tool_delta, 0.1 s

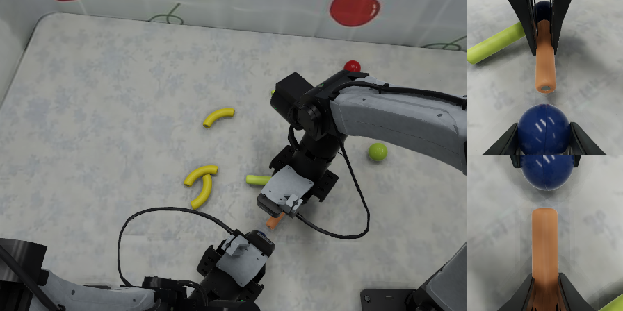R 91 645 196, -27 89 -37, -80 1 60, 16. L 31 646 121, 52 49 70, 79 3 -61, 34. Camera 678, 0 91 41, 100 1 0

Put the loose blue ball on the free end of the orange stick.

R500500500500500500484 L504502500499501499489
